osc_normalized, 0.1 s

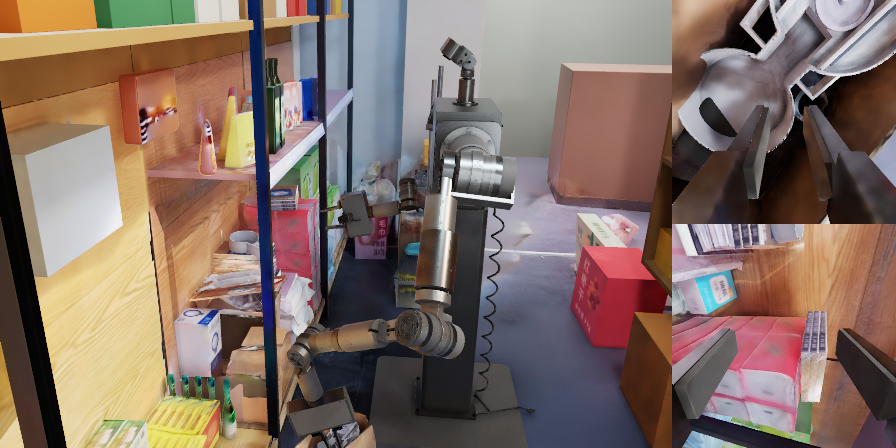R 432 -239 457, 96 -14 -25, 25 -4 97, 57. L 305 493 113, -24 -18 -95, -94 -19 27, 19. Camera 132 1705 1155, 13 -93 -34, -99 -14 0

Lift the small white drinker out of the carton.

[0.000, 0.000, 0.000, 0.000, 0.000, 0.000, -0.41, 0.000, -0.008, -0.023, 0.000, 0.000, 0.000, 0.53]
